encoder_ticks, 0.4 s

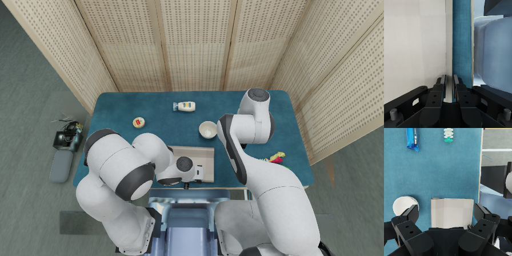R joints 0 -41 1 -152 0 113 45, 337 -245 332, 3 0 -100, -100 -1 -3, 85. L joints -51 8 8 -167 31 178 -28, 218 -3 28, 7 -1 -100, -100 3 -7, 11. Camera -92 -49 1166, 50 2 -87, 3 -100 -1
2047,1577,2054,313,2052,3333,2558,85,1467,2141,2134,153,2405,4069,1730,11

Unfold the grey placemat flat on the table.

2047,1577,2054,313,2052,3333,2558,85,1585,1873,2006,78,2016,3840,2065,0
